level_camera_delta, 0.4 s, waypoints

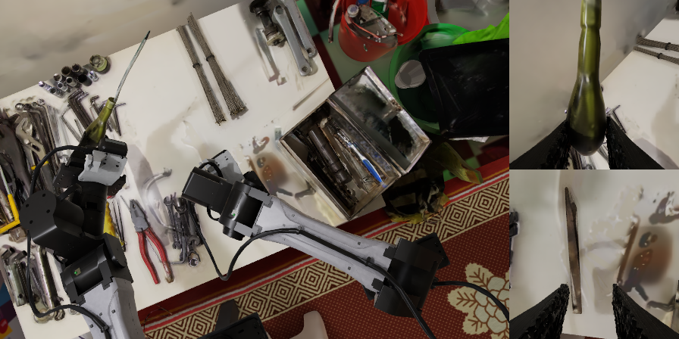R -30 797 2, -5 99 11, 83 -2 56, 43. L -285 652 97, -10 41 91, 80 57 -17, 33. Camera 874, 0 100 7, 100 0 0

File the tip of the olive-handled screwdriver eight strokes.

R486508493497500498499 L488459515515509509467
